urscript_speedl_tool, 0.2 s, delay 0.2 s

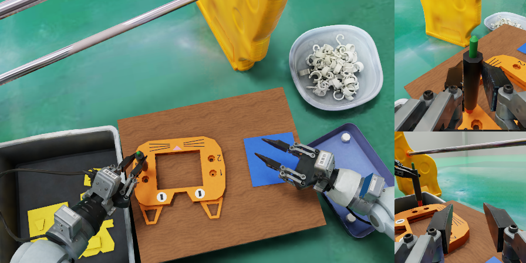R 142 918 308, -89 0 46, 46 0 89, 36. L -120 912 287, 51 33 79, 84 0 -54, 18. Camera 1193, 0 94 35, 100 0 0

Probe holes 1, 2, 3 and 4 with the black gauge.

speedl(in_tool([0.000, 0.000, 0.000, 0.00, 0.00, 0.00]), a=5) # right
rq_move(165) # right
speedl(in_tool([-0.002, -0.017, 0.023, 0.00, 0.00, 0.00]), a=5) # left
rq_move(246) # left
